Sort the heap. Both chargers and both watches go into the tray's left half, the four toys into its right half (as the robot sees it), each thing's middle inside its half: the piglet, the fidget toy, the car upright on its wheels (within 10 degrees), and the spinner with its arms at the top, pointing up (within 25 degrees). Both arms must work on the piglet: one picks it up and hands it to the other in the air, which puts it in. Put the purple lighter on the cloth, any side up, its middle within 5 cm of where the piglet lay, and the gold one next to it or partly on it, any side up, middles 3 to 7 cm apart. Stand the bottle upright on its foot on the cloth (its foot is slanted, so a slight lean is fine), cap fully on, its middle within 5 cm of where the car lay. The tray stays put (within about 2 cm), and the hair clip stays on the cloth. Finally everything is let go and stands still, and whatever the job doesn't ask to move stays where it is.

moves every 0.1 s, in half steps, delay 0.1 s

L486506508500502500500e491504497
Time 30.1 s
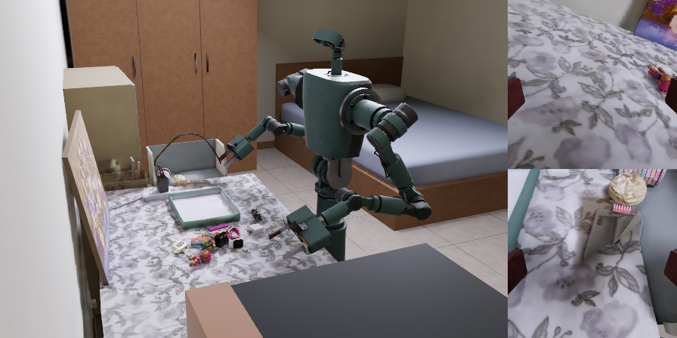C520 R464694795426562476468500595086e579674845 L518689589413537467456472585086e643682645

L452522525500510496500e464516489
L408538547496518492500e428528475
L371544567493526491500e398534464
L351538581487532489500e377530457
L345528583483534487500e366520453
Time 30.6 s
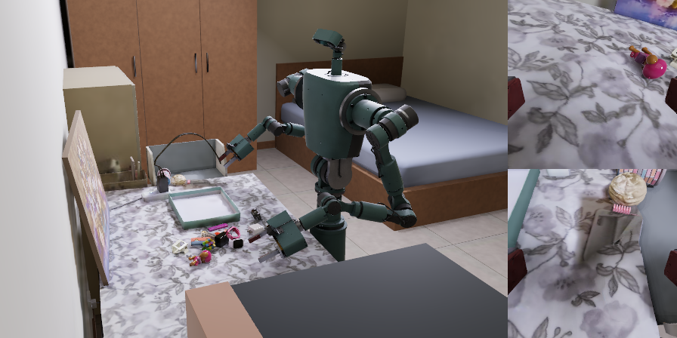C520 R464694795426562476468500595086e579674845 L497699601412542480469479593086e629687640

L356518579479532488500e368508453
L376506563476528489500e381498458
L407500544480522490500e406492467
L442494523489512496500e441492480
L478492509e477496492
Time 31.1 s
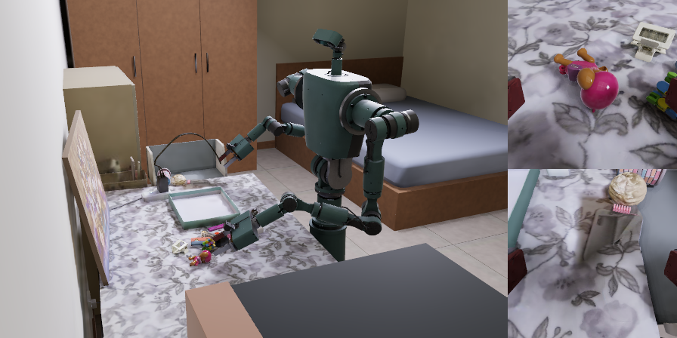C520 R464694795426562476468500595086e579674845 L466704618413550494492499600086e601688629

L496496500
hold
hold
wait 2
L496506499500500500472
L492516497500500500472
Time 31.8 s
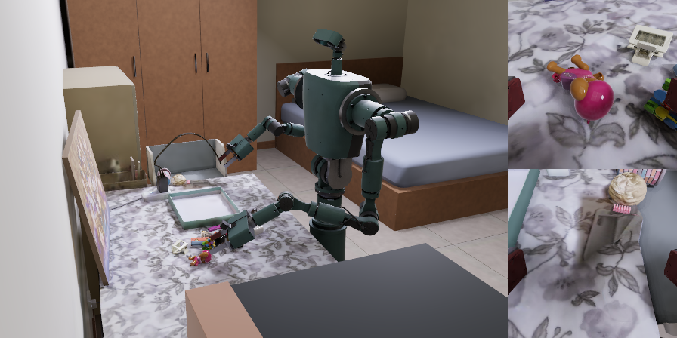C520 R464694795426562476468500595086e579674845 L465704618414550494493500600080e598688628

L491520497500500500485
L488520498
L488520498
L488520498
L488520498
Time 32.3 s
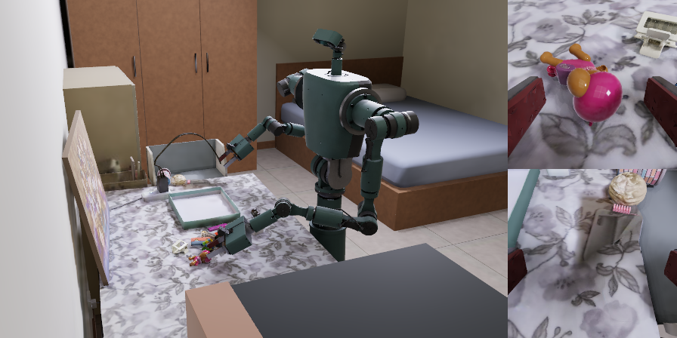C520 R464694795426562476468500595086e579674845 L462710617414550494494501600060e597687628

L487520500
L487518500
L487518500
L490514498
L494508500
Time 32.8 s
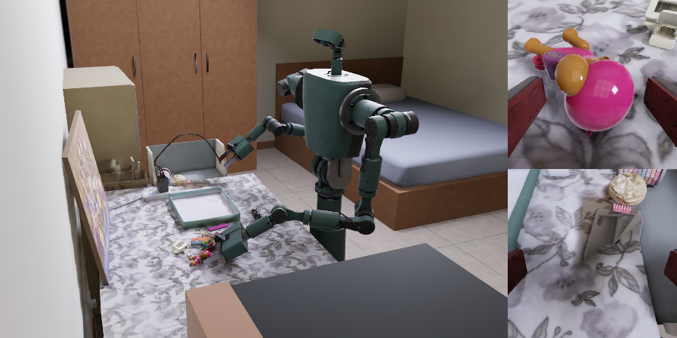C520 R464694795426562476468500595086e579674845 L459715617414550494494500600059e595687628

L496502499500500500463
L498500499500500500463
L500500500500500500477
L500500500500500500485
L500500500500500500485
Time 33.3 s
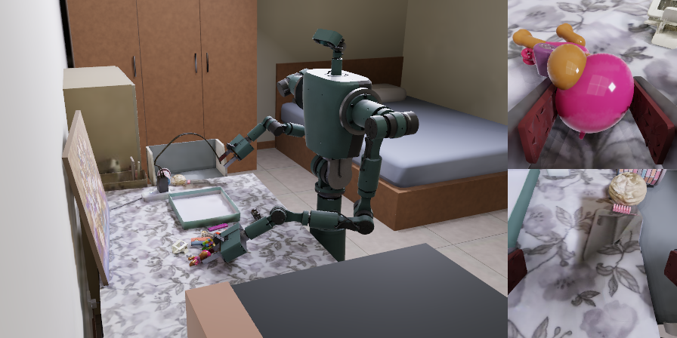C520 R464694795426562476468500595086e579674845 L458716617414550494494501600038e594687628

L500498500500500500485
L500486500
L500476500
L500472500
L500472500
L500472500
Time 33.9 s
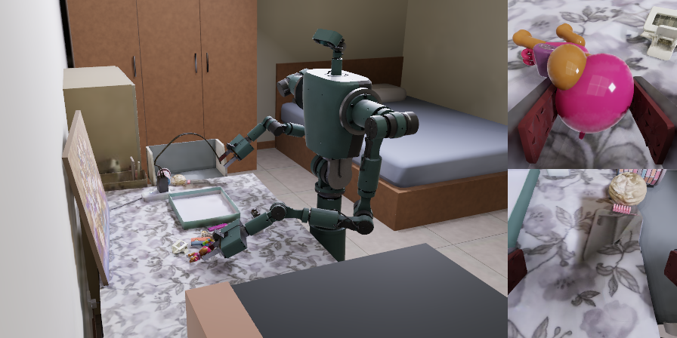C520 R464694795426562476468500595086e579674845 L458711617414550494493500600038e594687628

L500472500
L500472500
L500472500
L500482500
L500494500
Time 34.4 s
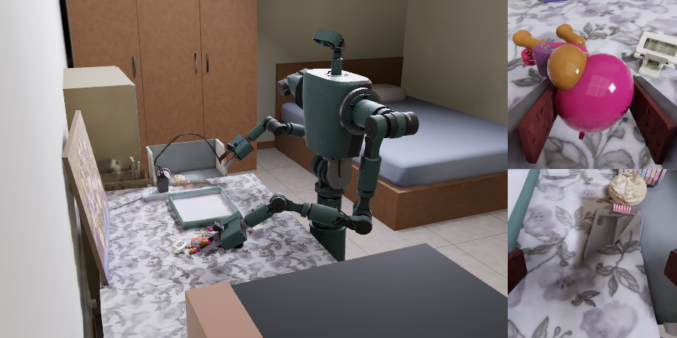C520 R464694795426562476468500595086e579674845 L458704617414550494493500600038e592686627

hold
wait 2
L495498543508504501490e496500516
L490484648528512500490e484498554
L488452756550522497490e474492593
L499416802558528498490e468484614
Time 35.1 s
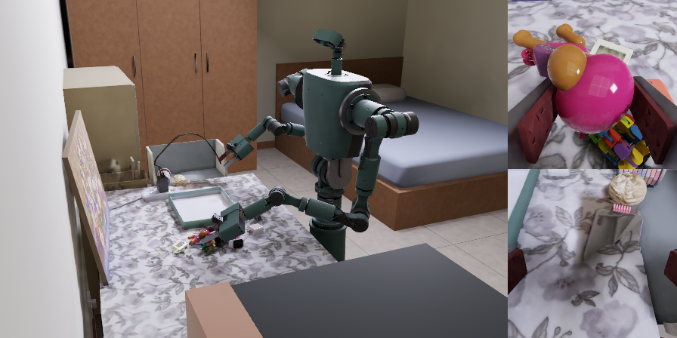C520 R464694795426562476468500595086e579674845 L457701638414551506499487599038e590686633

L509394770553526500490e472478605
L513416673534518500490e481482570
L507462567513508499490e491490529
L502494511
hold
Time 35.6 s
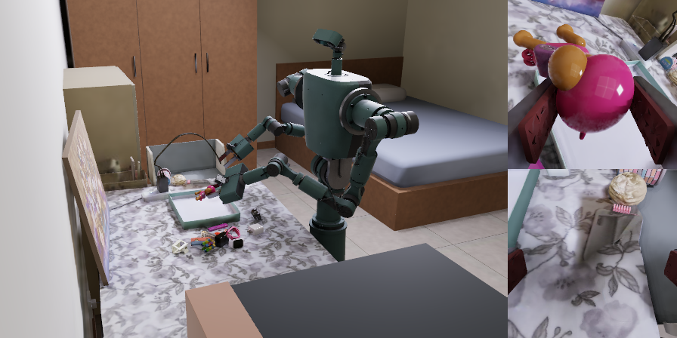C520 R464694795426562476468500595086e579674845 L458684685418545535515456589038e585682652

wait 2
R500502496498500499500e499502497
R498504482491504497500e493508491
R495506462481506493500e485514484
R492508442472508490500e477520475
R489508426464510487500e472524466
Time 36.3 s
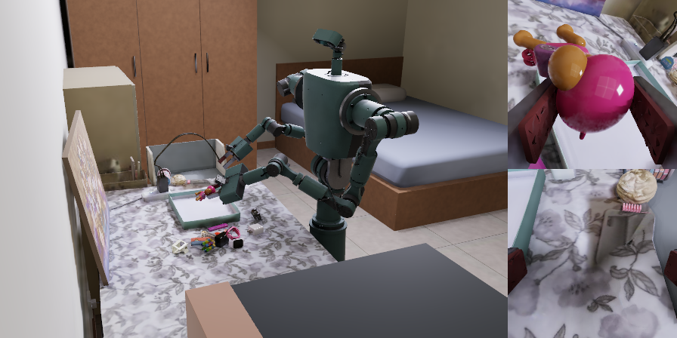C520 R463695790427562472472510595086e576676842 L458684684418545535514456589038e585682652

R488506410459512485500e466526460
R490502396454512481500e460528453
R490494383451512477500e451528448
R491486375448510474500e446526444
R493480369448508472500e443524441
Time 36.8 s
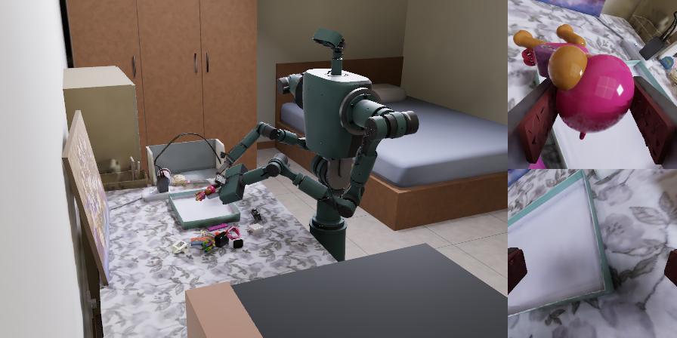C520 R461696764434560454489552584086e566683831 L458684684418545535514456589038e585682652

R497474364450508469500e440520437
R501466364452506467500e438514437
R506460368457504467500e440510437
R511454374459502466500e442504438
R516452382463502467500e446500444
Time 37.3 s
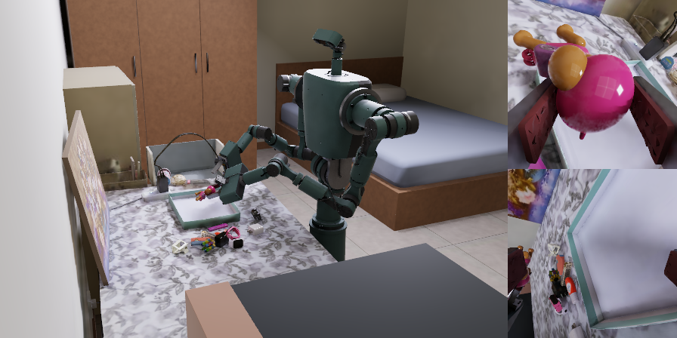C520 R461688729448552433515583553086e551687815 L458684684418545535514456589038e585682652

R518452394468500471500e450496450
R520456407476498474500e455494454
R518460422479498475500e460492458
R517466438484498481500e469492467
R512474455490498488500e477494476
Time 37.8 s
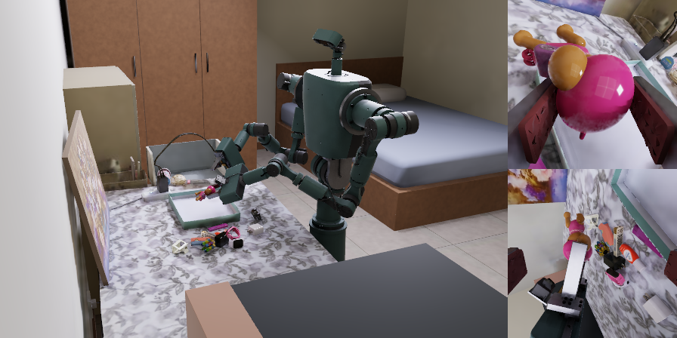C520 R466677704461546420538587531086e539686803 L458684684418545535514456589038e585682652

R507484475495498492500e486496486
R502494490e496498494
hold
hold
hold
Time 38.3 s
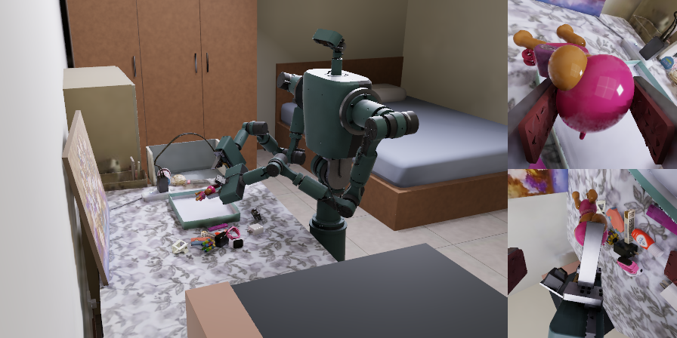C520 R467674699464545418542586529086e536685799 L458684684418545535514456589038e585682652

hold
R497504490500500500477
R492508480500500500477
R491512478500500500489
R492510476
R490512475
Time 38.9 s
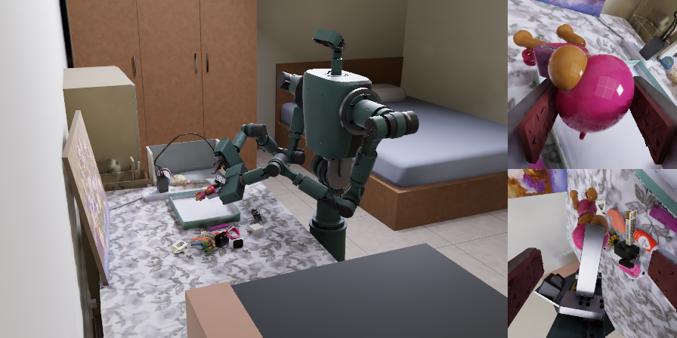C520 R466676696464545418543586529064e535685798 L458684684418545535514456589038e585682652

R490510475
R495506485
R495506485
R492510480
R491512478
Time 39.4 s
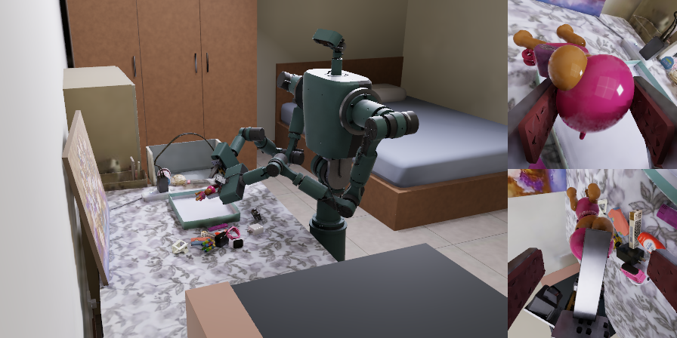C520 R464679690464545418543586529063e534684795 L458684684418545535514456589038e585682652

R489512477
R495506485
R495506485
R492510482
R494506487
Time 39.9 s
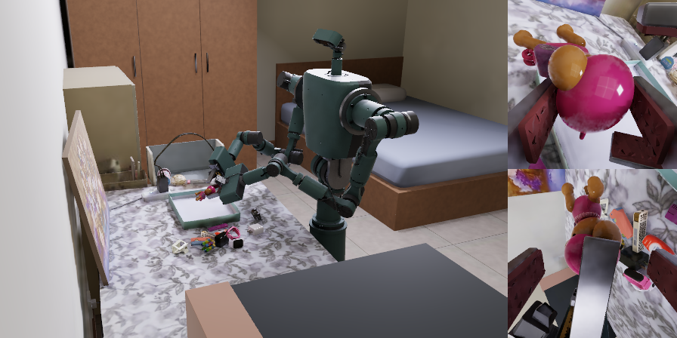C520 R462681686464545418542586529063e533683792 L458684684418545535514456589038e585682652

R494506487
R493508485
R495508485
R495504490
R496504492
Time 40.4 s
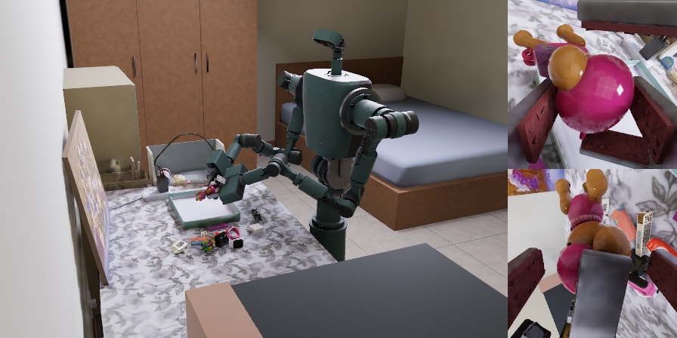C520 R460683682464545418542586529063e531682790 L458684684418545535514456589038e585682652

R498502495500500500460
R499500497500500500460
R500500500500500500473
R500502500500500500482
R500500500500500500482
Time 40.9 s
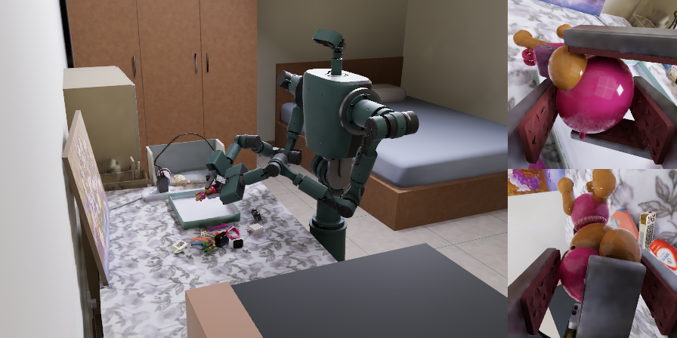C520 R460683681464545418542586528042e531682789 L458684684418545535514456589038e585682652

R500500500500500500482
L500498500500498500520
L500500500500500500520
L500500500500500500511
hold
hold
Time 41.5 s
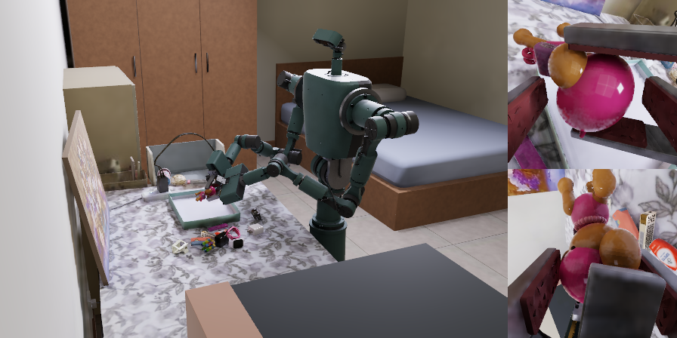C520 R460683681464545418542586528042e531682789 L459684684418545535514456589057e585682652

hold
R497498503 L503494499
R492496504 L505490498
R492496504 L507488498
R495496502 L504492500
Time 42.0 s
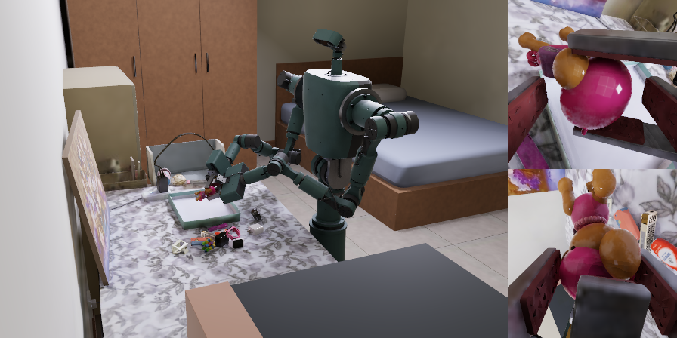C520 R460683681464545418542586528042e530682789 L459683684418545535514457589057e585682652

R496498500 L503494499
R495496502 L503492497
R495496502 L505490498
R495498502 L504492500
R495498502 L503494499
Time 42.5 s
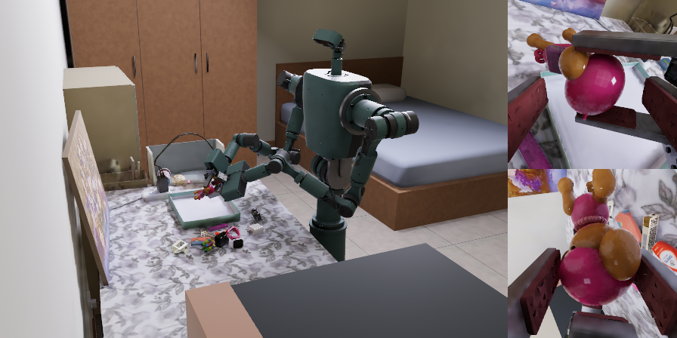C520 R458682681464545418542586528042e529681789 L460680683418545535514457589057e585682652

R490494503 L507492498
R489490502 L511488498
R486490503 L511488498
R484490503 L511488498
R490494503 L507492498
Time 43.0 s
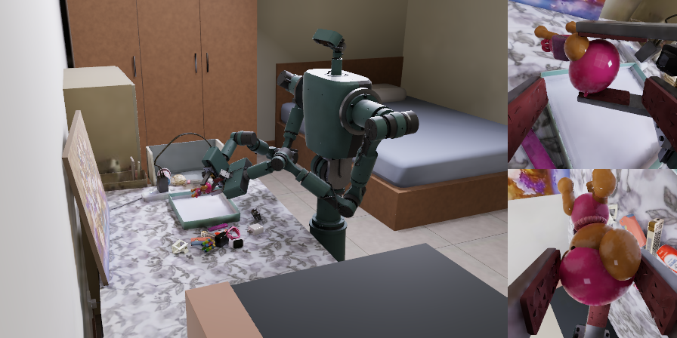C520 R456680682464545418542586528042e526681789 L462678683418545535514457589057e586683653

hold
hold
hold
R493518519512498509490e494502511
R474560569544492531490e475504540
R449602639583484552490e452502572
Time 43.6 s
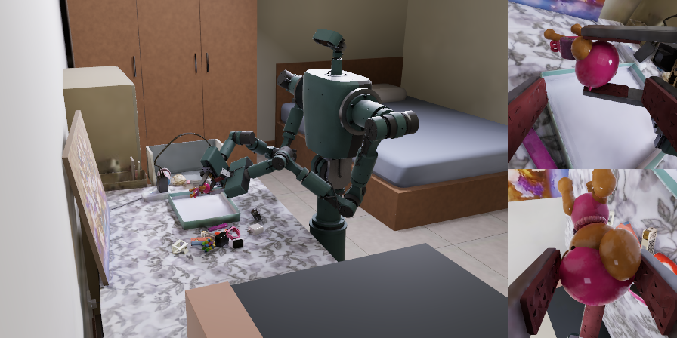C520 R453683686463549421536586537042e524681792 L463677683418545535514457589057e586683653

R428612699606480559490e440496593
R422590727610480554490e440490599
R432556712597484542490e452486589
R458524642563492526490e470488557
R483508558524498509490e487494523
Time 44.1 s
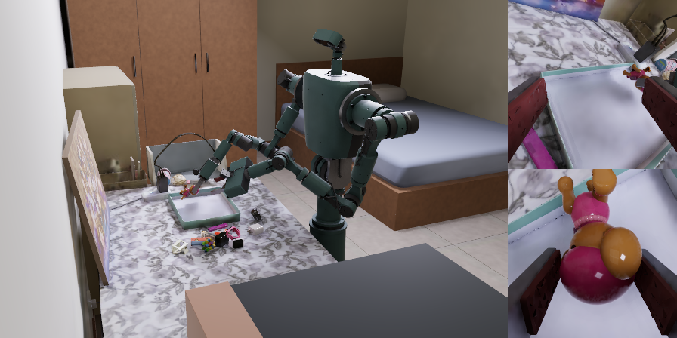C520 R437704735442577472496531595042e512679813 L463677683418545535514457589057e586683653

R497502509
hold
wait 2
R500512500
R500524500
R502528501
